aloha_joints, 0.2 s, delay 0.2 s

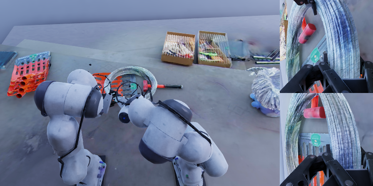R joints -67 -31 114 -141 -74 164 38, 426 8 91, 73 -17 -66, -68 -3 -74, 48. L joints -70 14 62 -152 -111 128 38, 451 135 93, 39 -69 -61, -57 34 -75, 51. Camera -188 -17 1093, 56 -1 -83, -4 -100 -2
[-1.230, 0.250, 1.078, -2.654, -1.945, 2.229, 0.671, 0.57, -1.176, -0.541, 1.986, -2.466, -1.298, 2.862, 0.658, 0.55]

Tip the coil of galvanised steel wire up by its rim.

[-1.235, 0.251, 1.075, -2.657, -1.952, 2.237, 0.671, 0.10, -1.172, -0.521, 1.977, -2.467, -1.302, 2.845, 0.651, 0.11]
